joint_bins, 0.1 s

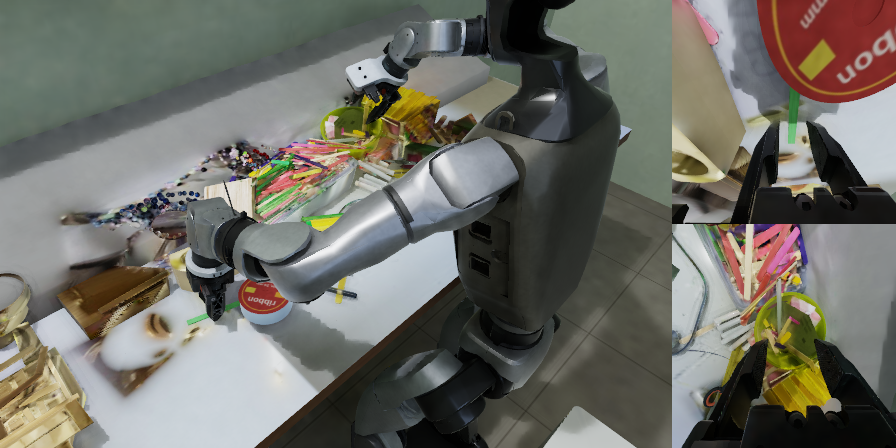R joints -85 -55 66 2 25 51 42, 383 -111 144, 46 22 -86, 88 -19 43, 49. L joints -41 69 -40 27 26 -14 -70, 263 327 13, 4 13 -99, -97 25 -1, 28. Camera -208 511 608, 55 -51 -67, -68 -73 0

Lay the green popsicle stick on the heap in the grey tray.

128 128 128 128 128 128 128 154 128 128 128 128 128 128 128 74
